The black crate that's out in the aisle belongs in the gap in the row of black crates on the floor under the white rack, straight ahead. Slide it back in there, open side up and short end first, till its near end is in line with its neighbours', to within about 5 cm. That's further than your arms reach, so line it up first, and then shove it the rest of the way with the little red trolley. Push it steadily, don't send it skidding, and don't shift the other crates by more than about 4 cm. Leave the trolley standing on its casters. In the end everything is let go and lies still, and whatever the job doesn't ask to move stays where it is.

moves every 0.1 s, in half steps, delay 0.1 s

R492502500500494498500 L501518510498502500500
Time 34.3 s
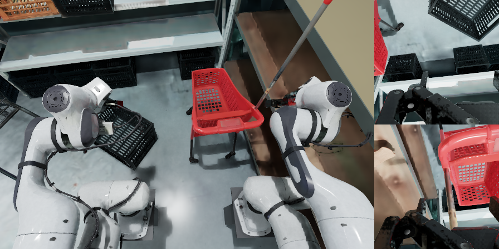C563 R603684371498588547400499497088e591638221 L426680364498587550400500496088e442640213

R482506501500488498500 L499536519496504501500
R471510501497482497500 L498556533492508502500
R469512500497480497500 L497560538492508502500
R473510501497484497500 L498550533494506501500
R473510501497482497500 L499552529495506503500
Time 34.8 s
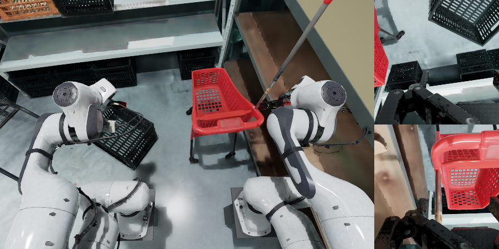C563 R598685371495589546401502485088e595638222 L425690369499589545400498500088e440633220

R469512502497478497500 L499558529493508504500
R468512502497480497500 L498560533493508504500
R468510502499480496500 L498558533494508501500
R469510502499480496500 L497558530495508503500
R469512502499480496500 L497558528495506503500
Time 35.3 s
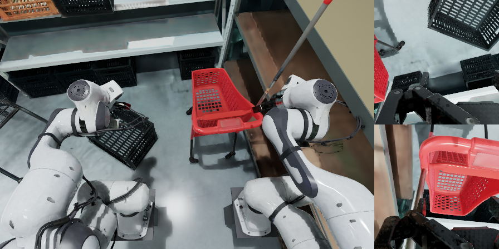C563 R589688371490590542406506465088e601636223 L425707377499592539400495508088e437622236

R469512502499480496500 L499562529493506504500
R468512502499478496500 L499562529493508504500
R469512502499480496500 L497560528493506504500
R470512503501480496500 L496562526495506503500
R469512502500478494500 L498562525495508503500
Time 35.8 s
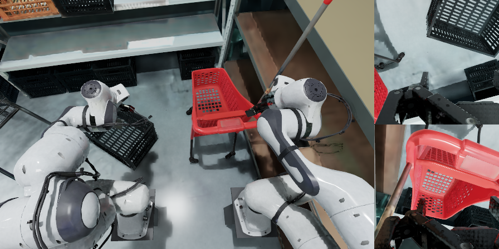C563 R581691371486591539415509448088e606635226 L425723383498595532401493515088e436614256

R471514499501480496500 L498562523495506503500
R471514501501482496500 L500562525493506504500
R471514501501480496500 L500564523493508504500
R471514499499480496500 L499562521495506503500
R471512499501480496500 L499564519495506503500
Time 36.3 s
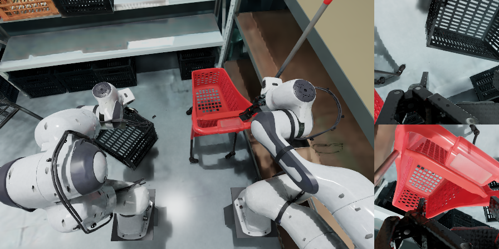C563 R574694371483591537426513434088e610633229 L425738388496596527403490521088e436611275

R471512499501478496500 L501564518495506503500
R471514499501480496500 L499564519495506503500
R471516501501480496500 L498566517495506503500
R473516499503480495500 L497566513495506503500
R474516496501480496500 L497564513495506503500
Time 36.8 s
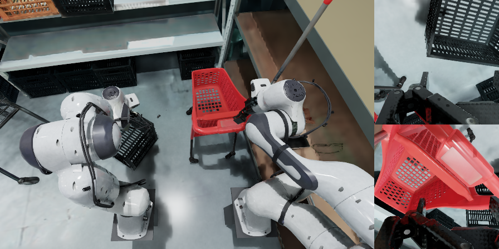C563 R566697370481592534441517421088e614631233 L424755391494597522405488528088e440614296

R474516496501480496500 L499566513495506505500
R473516499503478495500 L501566512495506505500
R473516499503480497500 L499564511495506505500
R476518494503482497500 L498566509495506503500
R476518494503480495500 L498568507495504503500
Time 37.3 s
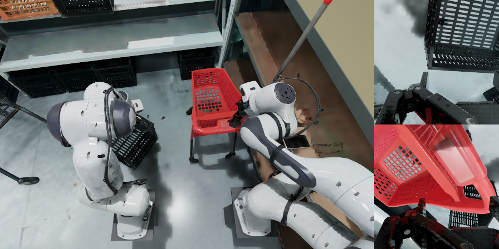C563 R558701369478592532459521411088e618629238 L424774394491598516407486535088e444623317

R476518494503480495500 L498566507495504505500
R476518496503480497500 L501566506497506505500
R476520494503478497500 L501568504497506505500
R477520491503480497500 L498566500495504505500
R477520491503480497500 L498566500495504505500
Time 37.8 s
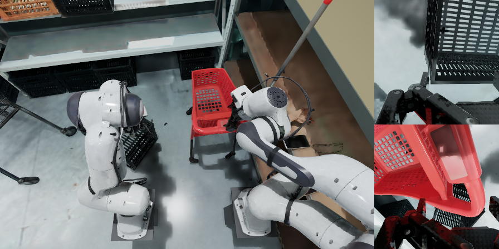C563 R552706366475592530478525406088e622628242 L424792394487598512410484540088e447634332

R479522491503478497500 L502566501495506505500
R479522489503480497500 L498566499497506505500
R479522489503480497500 L497568497497504505500
R480524486503480497500 L501568496497504505500
R483524488504480499500 L501566496497504505500
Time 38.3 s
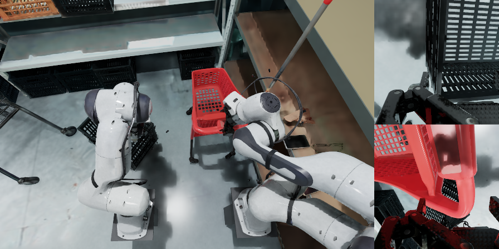C563 R547711364473592529496529404088e624627245 L424808393484598509412482544088e450647342

R487522489504484499500 L499556496497504505500
R491518490504488499500 L497542497
R492514492502490500500 L499532496499502502500
R492510494502492500500 L499530496
R495508495502494500500 L500526498499502502500
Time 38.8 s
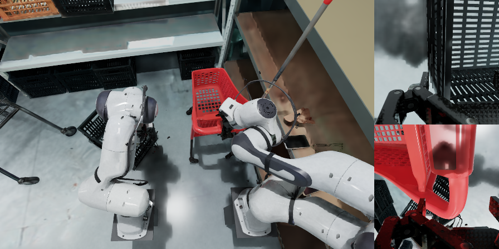C563 R543716360470591527510531406088e627627248 L424822391481598506414480548088e453659349

R497506497502496500500 L500516500
R497506497500496500500 L500512500
R497506497500496500500 L500512498
R497506497500496500500 L500516498
R497508497502494500500 L500516498500502502500
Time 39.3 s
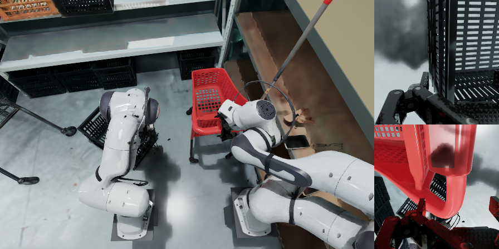C563 R542717360470591527513532406088e627627248 L424825390480598506415480549088e454662350

R497506497 L500516498
R498504499 L500508500
L499504502
hold
hold
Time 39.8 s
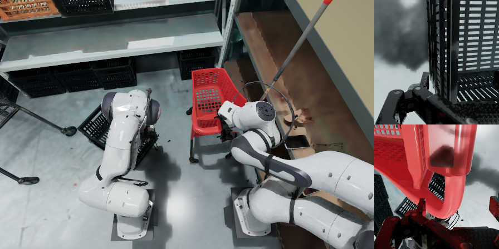C563 R542718359469591527516533407088e628627249 L424828390480598506416479550088e455665351

hold
R493518504 L496518499
R487536507 L492538500
R483554513 L488558501
R481556515 L486564503
R479558516 L486564503
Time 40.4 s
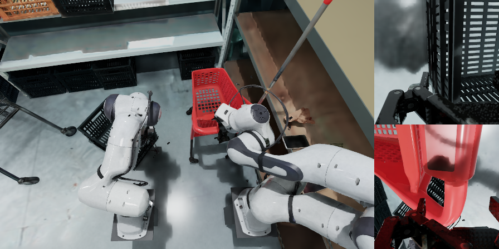C563 R540724360469591527516533407088e624622255 L422835389479598506416479549088e454672353

R479558514 L488562503
R482548511 L493552504
R486536510 L495542503
R493516506500500500460 L497520503500500498460
R499504502500500500460 L500506502500500498460
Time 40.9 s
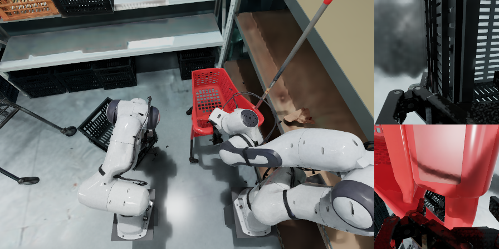C563 R535738363469591527516533407087e612614273 L419849389479598506416479549087e451686356

R500498500500500500460 L500498502500500500460
R502498500500500500460 L502498501500500500460
R502500500500500500460 L502498500498500500460
R502500500500500500460 L500500498498500500460
R501500498500500500460 L500498500500500500460
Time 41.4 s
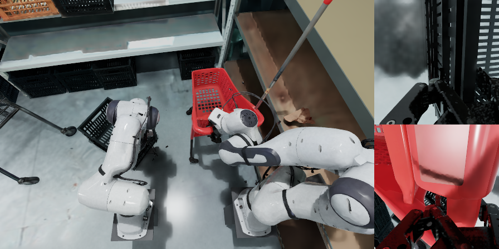C563 R535738364469591527516533407048e611614274 L419850390480598506416480550046e451686356

R501500498498500500462 L500500500500500500465
R501502498498500500465 L496498501500500500475
R501502498498500500464 L495498503500500500478
R500502498500500498464 L497498503500500500478
L499498502502500500478
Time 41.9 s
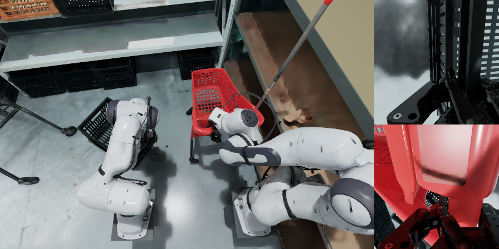C563 R535738364469591527516533407036e612614273 L419850389480598505415480550022e450686356

hold
hold
hold
hold
R498490499 L505490505500502500490
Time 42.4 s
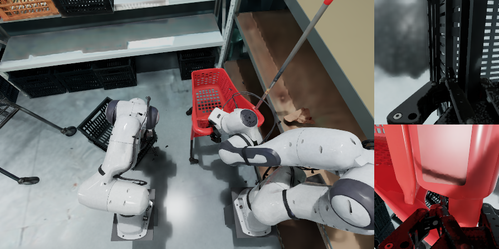C563 R535738363469591527516533407036e611614273 L419850389480598505415480549022e450686356

R495478497 L508482506500506500490
R488474493500502502490 L513480509500510500490
R481470497503504503490 L515484509500514502490
R473472501505506505490 L518492514500518502490
R470472503505506505490 L521494517500520502490
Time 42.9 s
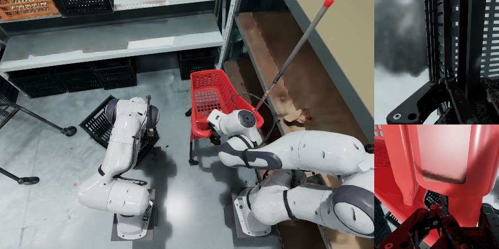C563 R534738360471593525515530406036e612614271 L422847391481598508420480556023e451684356

R465472501505508505490 L522496521498520500490
R463472499505508505490 L520496524498520500490
R458472498507508504490 L523496525498520500490
R458474498507508504490 L527496526500520500490
R458472496508510506490 L530498528500520502490
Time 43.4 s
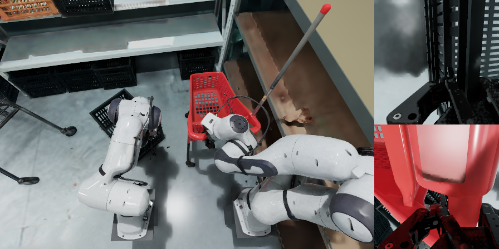C563 R528738355474593526510530405036e609614269 L428846397482598511431480570023e454684356

R458472496506510507490 L528498530500520502490
R458472496506508507490 L527498532499520502490
R457472494505508505490 L525498535498520500490
R457472492505508505490 L526498539498520500490
R457472492506508507490 L531498540500520500490
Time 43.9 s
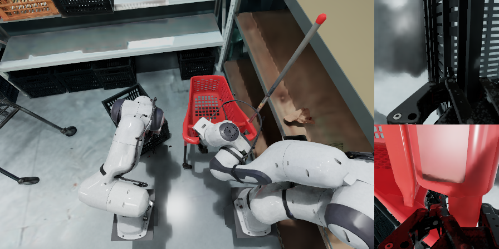C563 R521738349476593528504530405036e605614267 L435846405484598514446479581023e456685355

R459472492506508507490 L534500543500520500490
R459472492506508507490 L535500547500520500490
R458472490505508505490 L534500553498520500490
R460472487505508505490 L533498558500520500490
R458472488505508505490 L532498560500518500490
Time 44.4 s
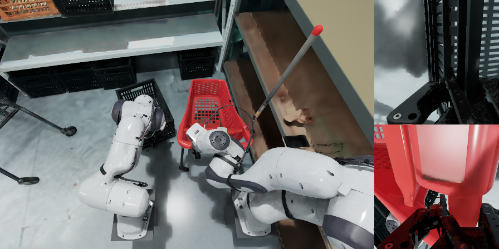C563 R515737344477593530498530405036e602614264 L443846415487598516460479589022e456686356

R460472487506508507490 L532498562500518500490
R459472486506506507490 L531498566500514500490
R461472485506506507490 L528498569500514500490
R461472483503506505490 L523498568500512500490
R461472483503508505490 L521498569500512500490
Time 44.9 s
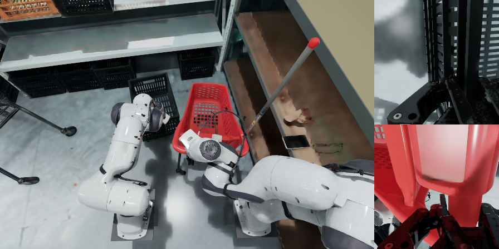C563 R508737336479592532492531405036e599614261 L452845432489598518475479595022e453692356

R463472485503508505490 L518498572500510500490
R465474484506506507490 L518498572500508500490
R470476487505504505490 L513498569500506500490
R474476494505504505490 L509498560
R477474500503504505490 L506498548500502498490
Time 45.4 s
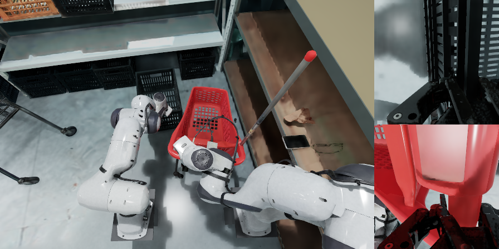C563 R503737330481592533488531406036e598615258 L456845447491598519482480596022e450700356

R478474501504502507490 L505500538
R478474501504500507490 L504498532
R478474501504502507490 L503498528
R478474501504502507490 L504498524500502500490
R480476503503502505490 L501498520
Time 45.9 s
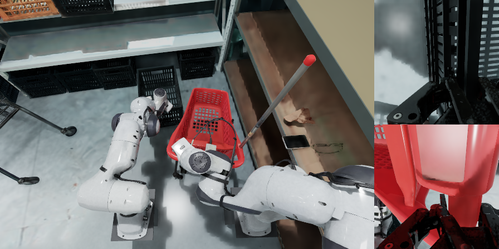C563 R502737328482592534486531406036e598615257 L456845455491598519483480596022e449708355

R480476503503502505490 L501496520
R481476505503502505490 L501496520
R481476505503502505490 L501496520
R481476505503500505490 L502498516
R483476506503500505490 L501496510
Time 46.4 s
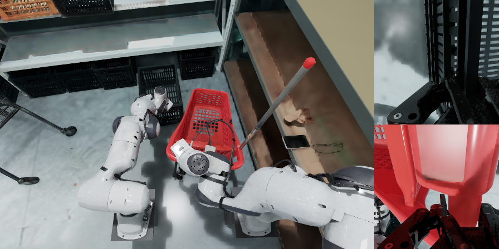C563 R501737326482592534485532406036e597615257 L456845459491598519484480597022e449713354

R484476508503500505490 L501496506
R484476508503500505490 L501496504
R484476508503500505490 L501496504
R484476508503500505490 L501496504
R485478508503498505490 L501496504
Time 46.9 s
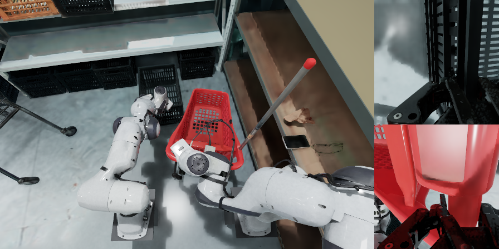C563 R501737326482592534485531406036e597615257 L456845460491598519484480597022e449714354

R491486504 L500496502
R495494503 L500498502
R499496502
hold
hold
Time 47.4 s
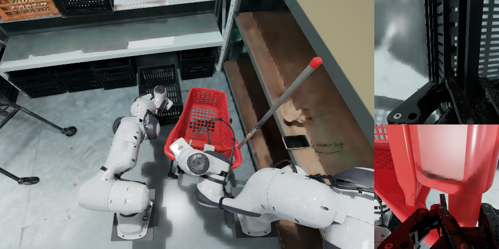C563 R499734327480591535485533407036e598615256 L456845460491598519484480597022e448714354

hold
hold
L500500500500500500540
L500500500500500500540
L500500500500500500540
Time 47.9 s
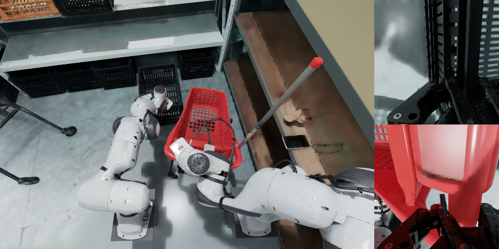C563 R499734327480591535485533407036e598616256 L456844461492598520484479596027e448714354

L498508490496500501540
L499512486496500501540
L500508494498500500538
L501504496500500500528
L500502498500500500519
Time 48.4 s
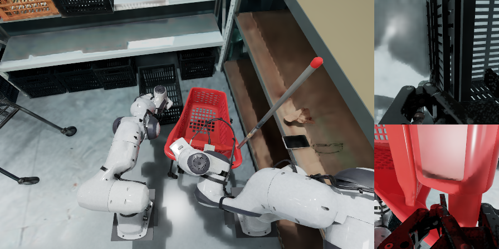C563 R499734327480591535485533407036e598616256 L456845461491598519484480597074e448714354

L500502498500500500510
hold
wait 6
L501480496
L504458491
L505434486
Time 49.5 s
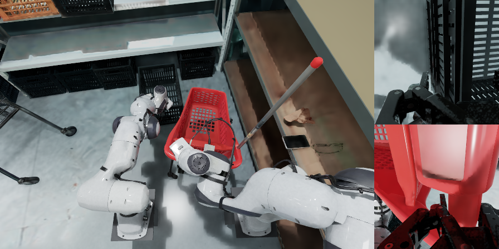C563 R499734327480591535485532407036e598616256 L457843460492598519484480597088e448711355

L506428482
L505440480
L500444477
L496440474
L495434472
